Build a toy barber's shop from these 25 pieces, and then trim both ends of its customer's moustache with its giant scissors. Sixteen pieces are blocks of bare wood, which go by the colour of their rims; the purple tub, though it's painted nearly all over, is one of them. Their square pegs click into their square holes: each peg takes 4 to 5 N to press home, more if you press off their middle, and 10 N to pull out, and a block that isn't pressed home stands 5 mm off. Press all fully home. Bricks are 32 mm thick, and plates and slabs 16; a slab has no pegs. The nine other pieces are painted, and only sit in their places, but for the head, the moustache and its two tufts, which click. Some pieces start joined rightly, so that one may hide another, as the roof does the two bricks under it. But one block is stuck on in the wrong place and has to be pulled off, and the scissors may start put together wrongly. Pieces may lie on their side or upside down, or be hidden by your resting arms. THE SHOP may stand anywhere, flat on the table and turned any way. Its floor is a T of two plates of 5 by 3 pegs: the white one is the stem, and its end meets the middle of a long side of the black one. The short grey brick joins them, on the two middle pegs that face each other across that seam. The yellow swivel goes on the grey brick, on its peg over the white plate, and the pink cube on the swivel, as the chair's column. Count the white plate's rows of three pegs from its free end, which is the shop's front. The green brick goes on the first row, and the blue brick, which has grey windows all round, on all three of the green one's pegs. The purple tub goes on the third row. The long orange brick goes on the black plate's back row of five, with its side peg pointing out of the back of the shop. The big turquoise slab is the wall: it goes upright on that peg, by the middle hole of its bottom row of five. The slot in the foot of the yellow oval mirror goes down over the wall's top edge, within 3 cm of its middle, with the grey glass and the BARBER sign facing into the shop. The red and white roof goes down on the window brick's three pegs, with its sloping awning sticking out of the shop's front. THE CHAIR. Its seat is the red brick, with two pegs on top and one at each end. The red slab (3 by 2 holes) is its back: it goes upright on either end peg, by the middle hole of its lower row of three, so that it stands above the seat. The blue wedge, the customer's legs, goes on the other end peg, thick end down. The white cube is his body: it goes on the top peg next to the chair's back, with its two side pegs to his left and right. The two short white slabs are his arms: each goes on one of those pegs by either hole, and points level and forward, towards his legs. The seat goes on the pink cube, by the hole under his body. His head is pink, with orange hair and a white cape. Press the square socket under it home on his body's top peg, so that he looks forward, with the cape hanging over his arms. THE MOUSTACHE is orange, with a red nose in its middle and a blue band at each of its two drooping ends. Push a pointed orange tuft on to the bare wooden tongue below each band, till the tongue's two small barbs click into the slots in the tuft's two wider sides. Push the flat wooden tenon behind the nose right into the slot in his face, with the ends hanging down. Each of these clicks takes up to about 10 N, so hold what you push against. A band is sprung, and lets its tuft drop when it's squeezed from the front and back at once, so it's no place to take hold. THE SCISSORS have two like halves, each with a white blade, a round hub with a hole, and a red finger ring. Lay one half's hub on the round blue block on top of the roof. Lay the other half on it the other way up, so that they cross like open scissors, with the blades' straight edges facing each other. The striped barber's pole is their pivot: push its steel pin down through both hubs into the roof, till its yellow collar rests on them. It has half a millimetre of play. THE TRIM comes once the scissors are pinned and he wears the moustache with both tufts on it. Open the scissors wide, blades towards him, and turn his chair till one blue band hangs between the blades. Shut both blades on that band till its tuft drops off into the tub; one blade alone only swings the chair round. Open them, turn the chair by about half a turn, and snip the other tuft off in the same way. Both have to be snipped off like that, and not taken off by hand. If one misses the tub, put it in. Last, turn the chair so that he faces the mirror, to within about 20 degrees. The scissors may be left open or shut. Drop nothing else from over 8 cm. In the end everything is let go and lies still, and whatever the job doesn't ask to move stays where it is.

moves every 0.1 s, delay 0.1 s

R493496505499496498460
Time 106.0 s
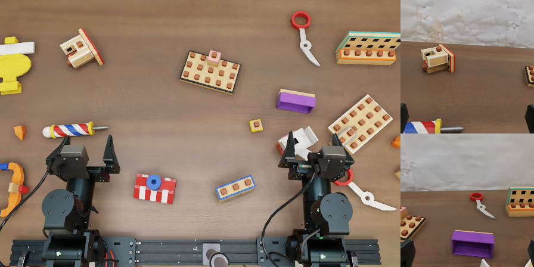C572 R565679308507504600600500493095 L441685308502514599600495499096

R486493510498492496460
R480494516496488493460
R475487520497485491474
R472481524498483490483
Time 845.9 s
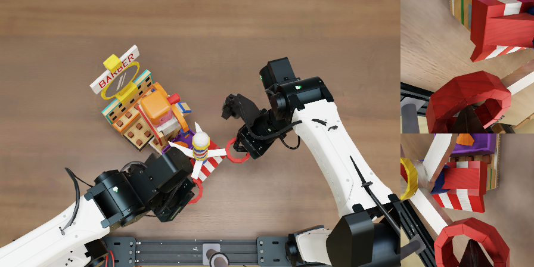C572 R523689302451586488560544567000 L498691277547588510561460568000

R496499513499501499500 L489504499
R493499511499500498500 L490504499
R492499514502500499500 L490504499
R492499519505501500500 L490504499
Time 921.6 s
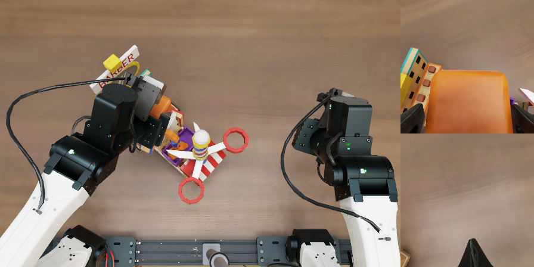C572 R562677311501581558595517474000 L479671320534570563588499453069

L500497499501500500495
L500497499501500500495
L500497499501500500495
L500497499500500500495
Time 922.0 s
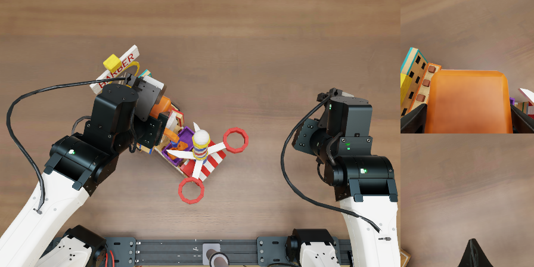C572 R562677311501581558595517474000 L479671320534570563588499453062

L500497499501500500495
L500497499501500500495
L500497499500500500495
L501497499500500500495
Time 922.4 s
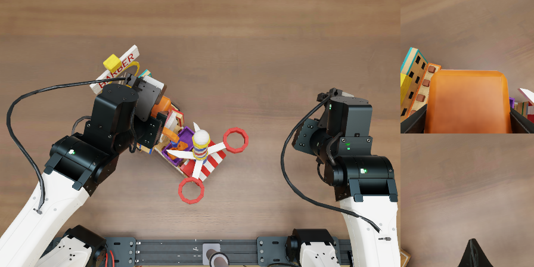C572 R562677311501581558595517474000 L479671320534570563588499453056

L500497499500500500495
L500497500501500500495
L500497499500500500495
L500497499500500500508
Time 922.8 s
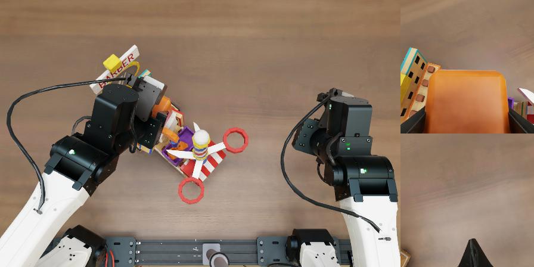C572 R562677311501581558595517474000 L479671320534570563588499453054

L500497499
L500497500
L500497500
L500497500
L500497500
L500497500
L500497500
L500497500
L500497500
L500497500
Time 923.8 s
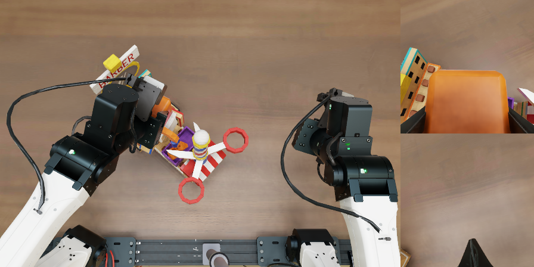C572 R562677311501581558595517474000 L479671320534570562588499453054

L500497500
L500497501
L501497501
L499497499500505501500
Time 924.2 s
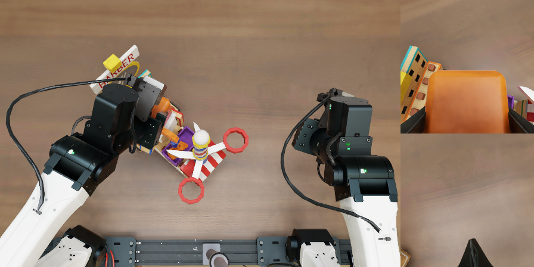C572 R562677311501581558595517474000 L479671319533571562588499453054

L497497497499509502500
L497497497499515501500
L499497498500518500500
L501497499501521500500
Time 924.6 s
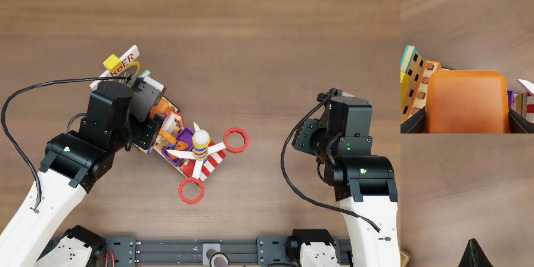C572 R562677311501581558595517474000 L478671319537573558584500446054

L502497499501522500500
L503497498501523500500
L503496498502524499500
L503496497502524499500
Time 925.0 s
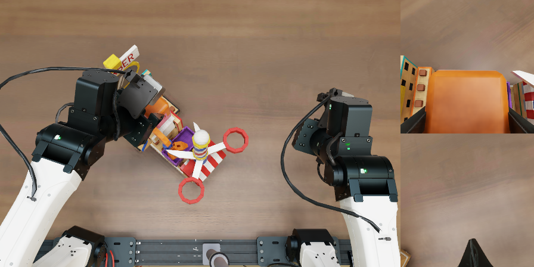C572 R562677311501581558595517474000 L478671319546573550575499433054

L503496497502524498500
L503496497502524498500
L503496498502524497500
L503496498502524497500
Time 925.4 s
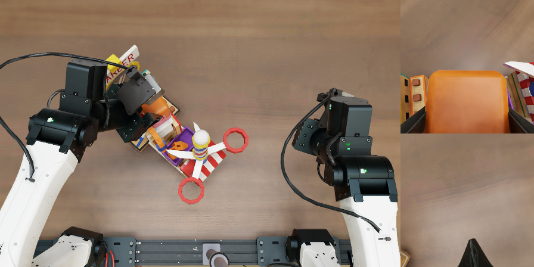C572 R562677311501581558595517474000 L478671320555573540559499420054

L503496498503523497500
L504497498503523497500
L503497498503523496500
L503497499503523496500
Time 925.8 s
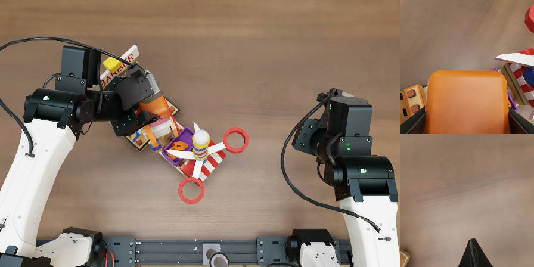C572 R562677311501581558595517474000 L478671320562574527542499409054

L503498499503523496500
L503498499503521496500
L503498499503520496500
L503498499503517495500
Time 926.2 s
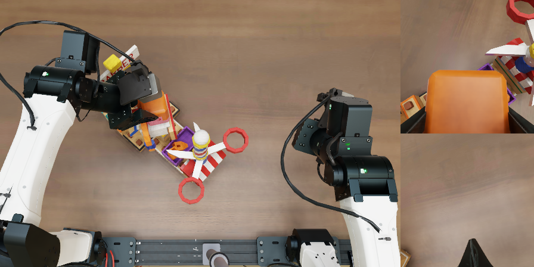C572 R562677311501581558595517474000 L478671320566574514523499403054

L502498499502515495500
L502498499502510495500
L502497499501506495500
L502497499501503495500
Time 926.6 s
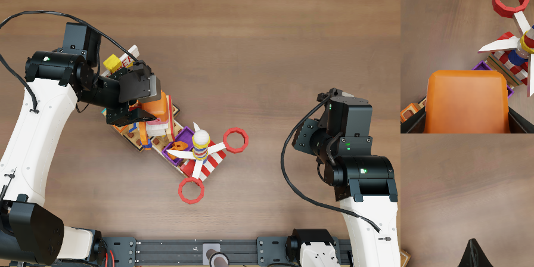C572 R562677311501581558595517474000 L478671320567574505508500400054

L502497500501502495500
L502498501500501494500
L502498501500501495500
L502497501500501495500
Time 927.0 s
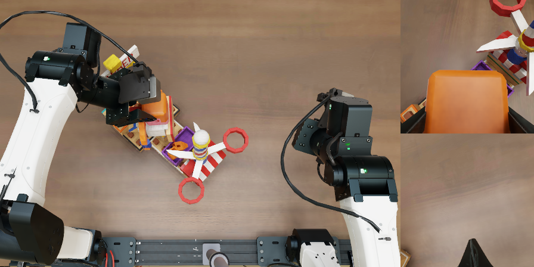C572 R562677311501581558595517474000 L478671320567574505507500400054

L502497501500501494500
L502497501500501494500
L502497501500501494500
L502498501500501495500
L502498501500501495500
L502498501500500494500
L501499501500500497528
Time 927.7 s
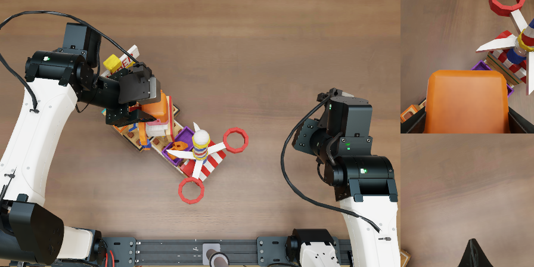C572 R562677311501581558595517474000 L478671320567574505506501400054

L500500500500500500528
L500500499499500500516
L500502497
L491493496497500498500
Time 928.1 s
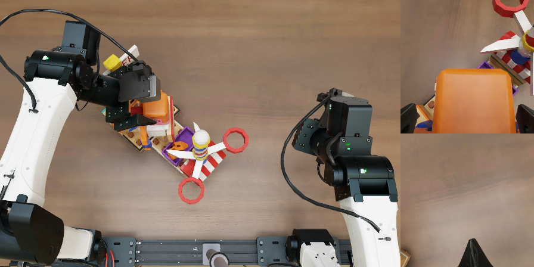C572 R562677311501581558595517474000 L478670321567574507506504400081

L482484496497500496500
L478473492498495495500
L479471485497490494500
L491483482498486495500
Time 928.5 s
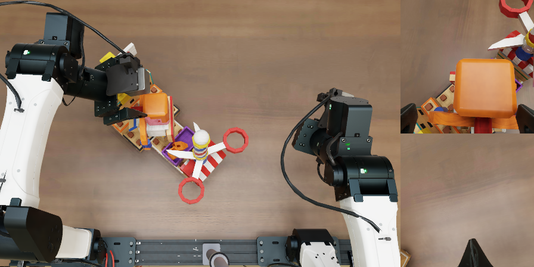C572 R562677311501581558595517474000 L473664323567573512509508401081

L500490484501482496500
L506496486500478494500
L506499493499475494500
L507498497499473493500
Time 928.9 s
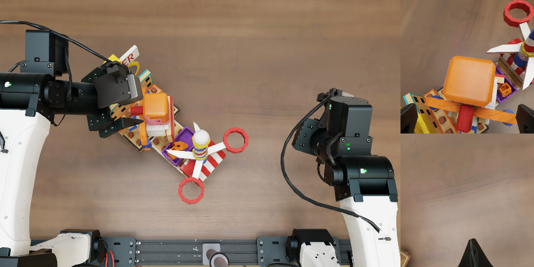C572 R562677311501581558595517474000 L471659317566570526525511404081

L506497499500472492500
L505496499500471492500
L503496501500471492500
L502497502500470492500
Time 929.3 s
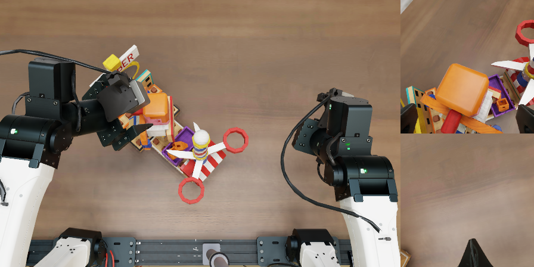C572 R562677311501581558595517474000 L474656314562566543547512413081

L501499503500470491500
L500503503501469491500
L499505504501468491500
L498508504501468492500
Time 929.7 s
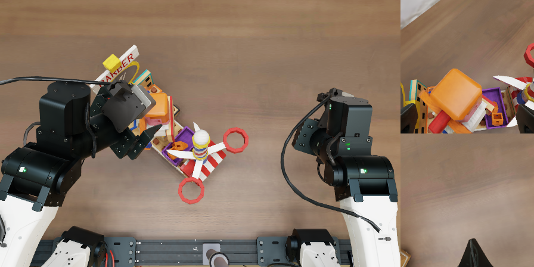C572 R562677311501581558595517474000 L477655311554561558567511427081

L497510505502467492500
L495512505502466492500
L493513505502465492500
L491513505502465493500
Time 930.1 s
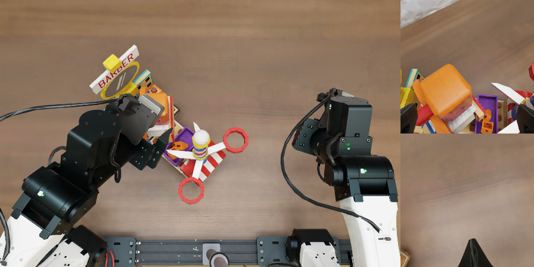C572 R562677311501581558595517474000 L481657308542558570583507444081

L490514505502464494500
L488515503503464495500
L486517501503464497500
L485515500504466497500
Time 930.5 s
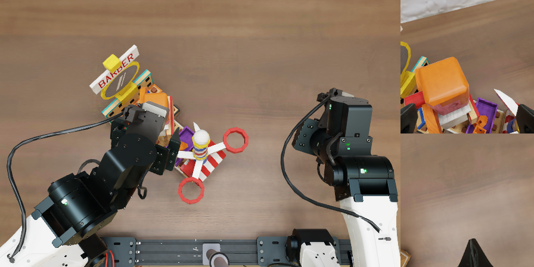C572 R562677311501581558595517474000 L483659307526555579594503467081

L484512499505468497500
L485510503506471497500
L486509506506475497500
L487505507505481498500
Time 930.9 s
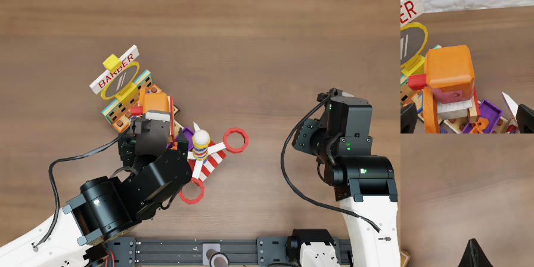C572 R562677311501581558595517474000 L483663306507553584600502491081

L488503507504487498500
L489502507503492499500
L491504509502494500500
L492506510502496501500
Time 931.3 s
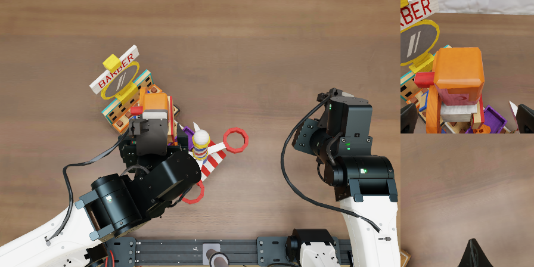C572 R562677311501581558595517474000 L482664308500551586600499501081

L492508510501496501500
L494509507501497502500
L495512504500498503500
L495513502499499504500
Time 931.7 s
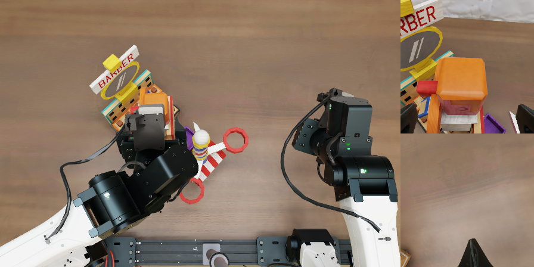C572 R562677311501581558595517474000 L481662310499549587600496504081

L494513502499499504500
L494513502499499504500
L494513502499498504500
L494513501498498504500
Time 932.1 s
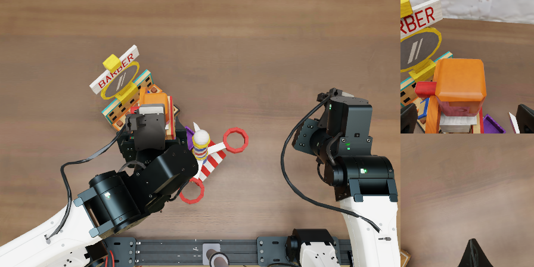C572 R562677311501581558595517474000 L481662310499549587600496503081

L494513501498498504500
L494512501498498504500
L494512501499498504500
L494512501499498504500
L494512501499498504500
L494511501499498504500
L494511501499498504500
L494512501499498504500
L494512501499498504500
L493517505498498504500
L491522509498497505500
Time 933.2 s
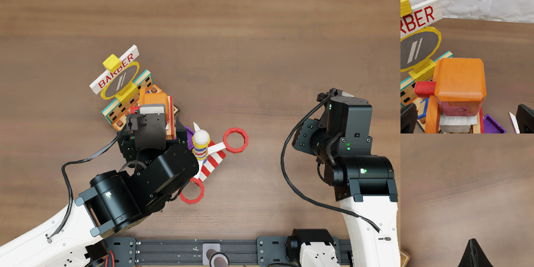C572 R562677311501581558595517474000 L481663310499549587600496503081

L491525514498498505500
L493524515498498505500
L496519513498499504500
L498516512
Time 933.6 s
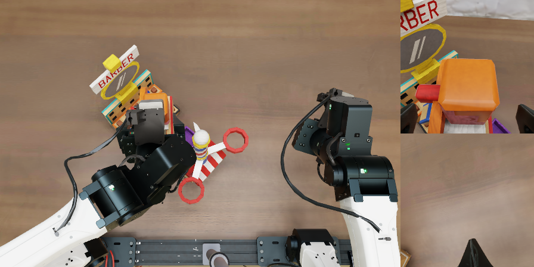C572 R562677311501581558595517474000 L479666313496550587600499506081

L498515511499500502500
L497515510
L497515510
L497514510500501502500
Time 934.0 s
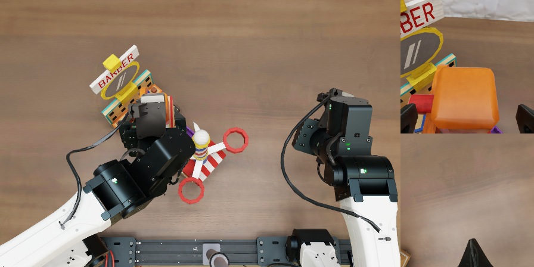C572 R562677311501581558595517474000 L480667317496550587600498506081

L497514510
L497513507
L498512505
L497512502
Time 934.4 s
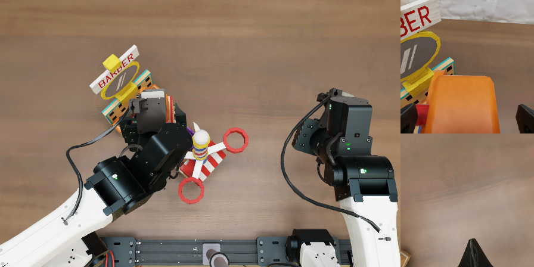C572 R562677311501581558595517474000 L480668320497549587600498505081

L496513502
L495513501498499502500
L495513501498499502500
L494513501498499503500
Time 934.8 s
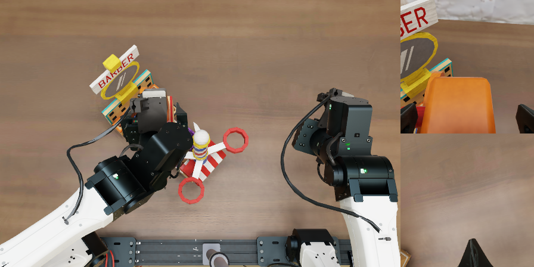C572 R562677311501581558595517474000 L481668320498548587600497504081

L494513501498498503500
L494513501499498503500
L494512501499498503500
L494512501499498502500
L494512501499498503500
L494512501499498503500
L494512501499498503500
L494512501499498503500
L493512501499498503500
L494511500499498503500
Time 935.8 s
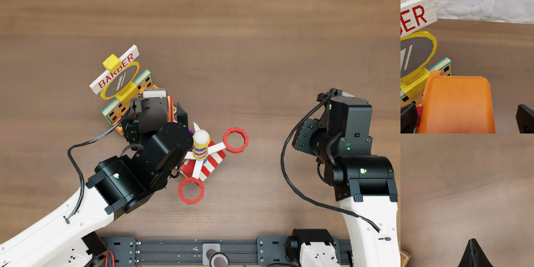C572 R562677311501581558595517474000 L481668320498549587600497504081

L495506500
L496503501
L496503501
L496503501500499501495
L496503501500499501495
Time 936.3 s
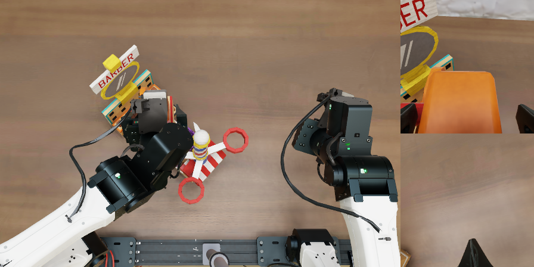C572 R562677311501581558595517474000 L481670320497550587600498504081

L496503500500499501495
L496503500500499501495
L496503500500499501495
L496503500500499501495
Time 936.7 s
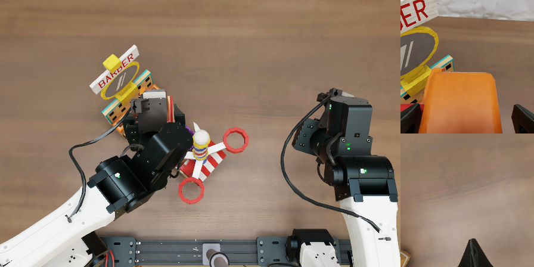C572 R562677311501581558595517474000 L480670320497549587600498504073

L496503500500499501495
L496503500500499501495
L497503500500499501495
L498501500500499501495
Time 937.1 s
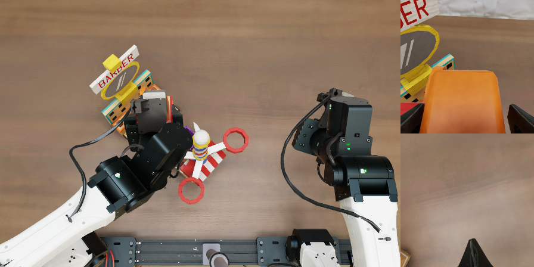C572 R562677311501581558595517474000 L480671320497550587600499505068

L498501500500500501495
L498501500500500501495
L498501500500500501495
L499501499499500500495
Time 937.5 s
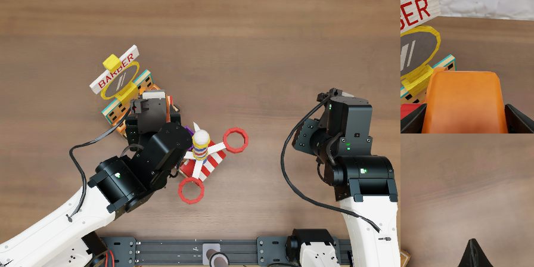C572 R562677311501581558595517474000 L480671320496549587600499505060

L499501499499500500495
L499500499499500500495
L500500499499500500495
L500500499499500500495
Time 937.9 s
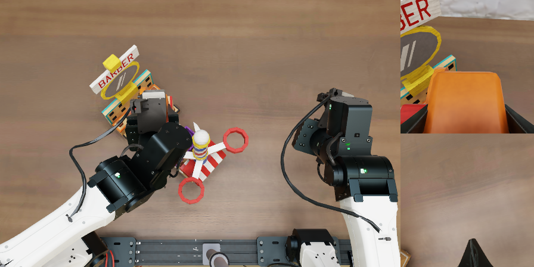C572 R562677311501581558595517474000 L480671320496549587600500505053

L500500499499500500495
L500500499499500500495
L500500499499500500495
L500500499499500500508
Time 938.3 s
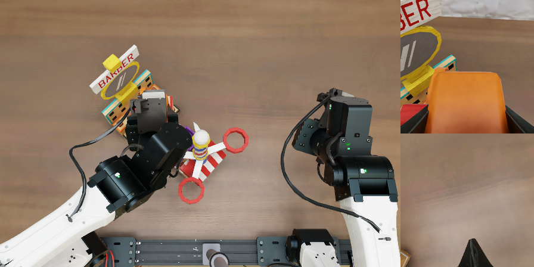C572 R562677311501581558595517474000 L480671320496549587600500505052

hold
hold
hold
L498498499501504500500
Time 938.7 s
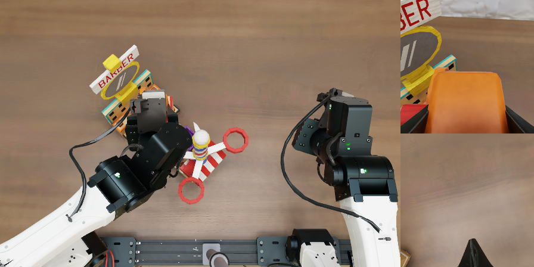C572 R562677311501581558595517474000 L479671320496549587600500505052

L496497500502507499500
L496497500502512499500
L498496500503516500500
L500497500503519502500
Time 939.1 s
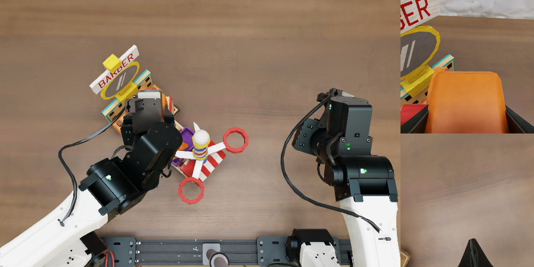C572 R562677311501581558595517474000 L479671320500550587600497501052

L502497500503521503500
L503497500503522503500
L505497500503522503500
L505498500504523504500
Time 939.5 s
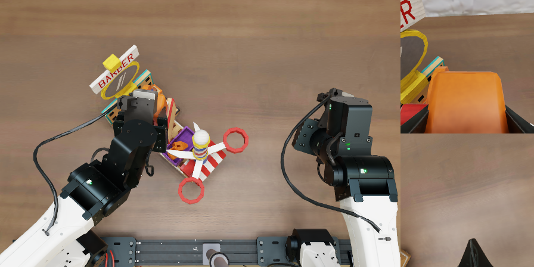C572 R562677311501581558595517474000 L478671320516550585599496484052

L506498500504523504500
L506498500504523503500
L507499500504523503500
L507499499504524503500
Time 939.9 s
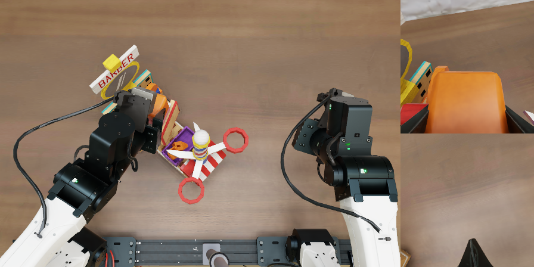C572 R562677311501581558595517474000 L478671320532551580594496465052

L507499499505524502500
L507500498505522502500
L507499499505521502500
L507499499505518502500
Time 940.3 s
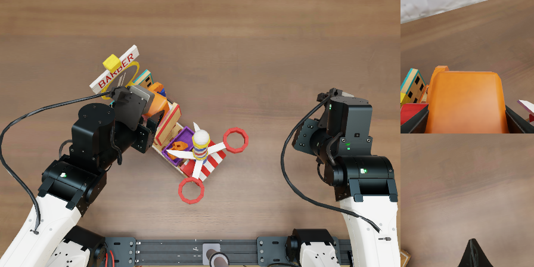C572 R562677311501581558595517474000 L478671320546551573585496448052

L506499499504516501500
L506499500503511501500
L505499500503508501500
L504499501503505501500
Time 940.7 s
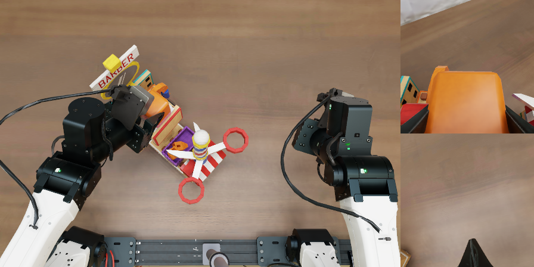C572 R562677311501581558595517474000 L478671320556550567577498437052

L503499501503503500500
L503499501502503500500
L503499501502502500500
L503499501502502500500
L503499502502502500500
L503499502502502500500
L503499502502502500500
L503499501502502500500
L503499501502502500500
L503499501502502500500
L501499501501501500514
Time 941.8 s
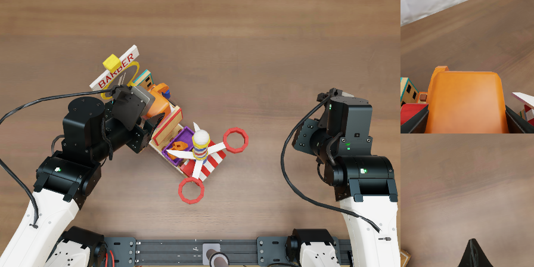C572 R562677311501581558595517474000 L478671320556550566576499436052

L500500500500500500511
L500499500500500500506
hold
L493491491502500500500
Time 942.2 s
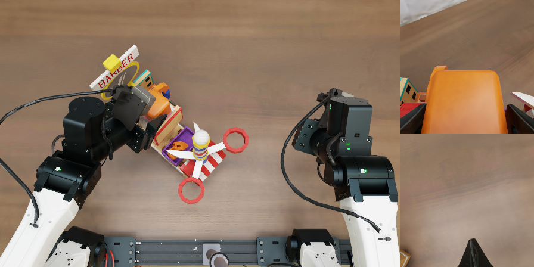C572 R562677311501581558595517474000 L479671320556550566576499435064

L486482483503501500500
L478476474
L475471470502502499500
L481476474
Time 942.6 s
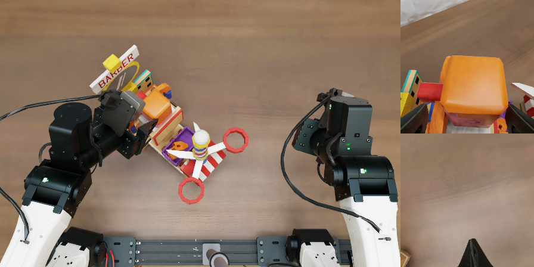C572 R562677311501581558595517474000 L473667316555550567578500437064

L482479473499504500500
L482482470498505500500
L481482470498504500500
L483478468499505499500
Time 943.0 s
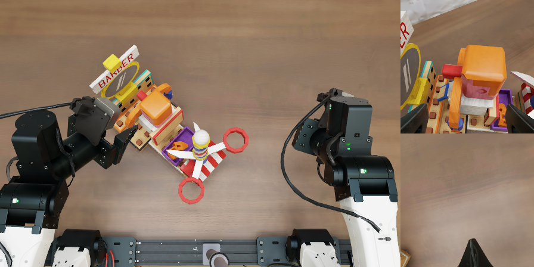C572 R562677311501581558595517474000 L463660310553550569579500439064

L485479466499507498500
L488481469499507498500
L494483472500508498500
L502487476501509498500
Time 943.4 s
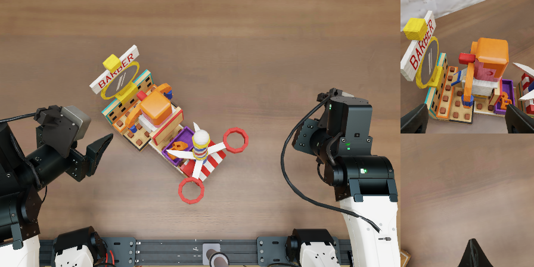C572 R562677311501581558595517474000 L454653303550551570581500441064

L503491481500508497500
L506494486501507497500
L507495491501506498500
L508495493502506498500
